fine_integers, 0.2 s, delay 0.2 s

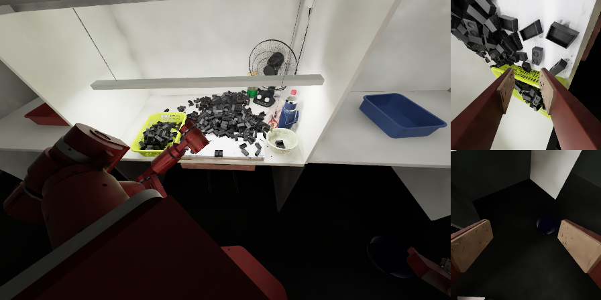R 592 -396 -26, 76 2 -65, 3 -100 0, 74. L 392 617 107, 28 61 -74, -78 -31 -55, 28. Base. Head 42 50. Camera 110 51 663, 46 47 -75, 66 -74 -6
59189,-39596,-2577,-28484,-374,-13026,7400,39171,61693,10698,-20902,11975,890,2805,0,0,0,7333,8732

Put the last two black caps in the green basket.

59177,-39619,-2575,-28486,-361,-13031,7400,43010,52608,8119,-18707,6447,11,2788,5,-2,-37,7318,8720
